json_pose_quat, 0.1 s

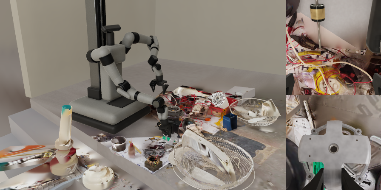R 537 -45 82, 26 29 -92, 10 -96 -27, 19. L 298 185 274, -2 -1 -100, -100 -4 2, 89. Camera 1288 -1432 938, -54 77 -34, 82 58 0
{"right": {"position": [0.537, -0.045, 0.082], "rotation": [0.142, -0.980, -0.034, -0.137], "gripper": 0.019}, "left": {"position": [0.298, 0.185, 0.274], "rotation": [0.008, 0.720, -0.694, -0.004], "gripper": 0.089}}

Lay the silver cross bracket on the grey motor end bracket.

{"right": {"gripper": 0.000}}
